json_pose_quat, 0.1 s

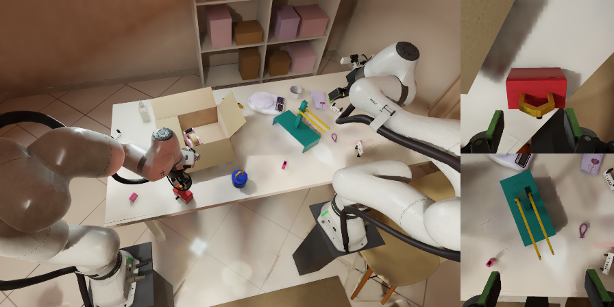R 346 -529 392, 45 1 -89, 3 -100 0, 85. L 265 180 113, 0 0 -100, -79 -62 0, 64. Camera -306 84 1084, 57 -13 -81, -23 -97 0
{"right": {"position": [0.346, -0.529, 0.392], "rotation": [0.005, -0.973, -0.012, -0.230], "gripper": 0.085}, "left": {"position": [0.265, 0.180, 0.113], "rotation": [0.000, -0.900, 0.437, 0.002], "gripper": 0.064}}

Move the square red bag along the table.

{"left": {"position": [0.262, 0.178, 0.094], "rotation": [0.004, -0.898, 0.441, 0.003]}}
